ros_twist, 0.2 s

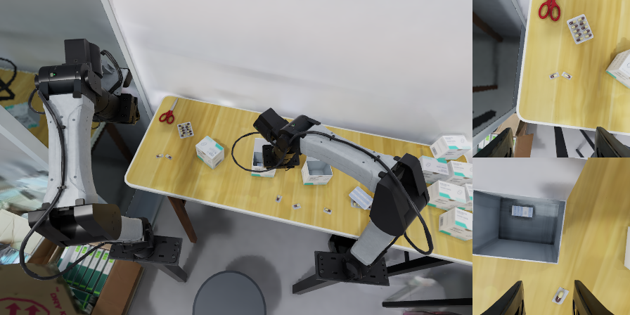R 272 -65 121, 25 2 -97, 14 -99 2, 36. L 271 355 301, 44 -1 -90, 0 -100 2, 56. Camera -156 41 862, 51 2 -86, 9 -100 2

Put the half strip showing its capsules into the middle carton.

right_twist: {linear: {x: -0.163, y: -0.152, z: -0.196}, angular: {x: -0.11, y: 0.40, z: 0.35}}
right_gripper: {position: 0.035}
left_twist: {linear: {x: 0.000, y: 0.000, z: 0.000}, angular: {x: 0.00, y: 0.00, z: 0.00}}
left_gripper: {position: 0.056}
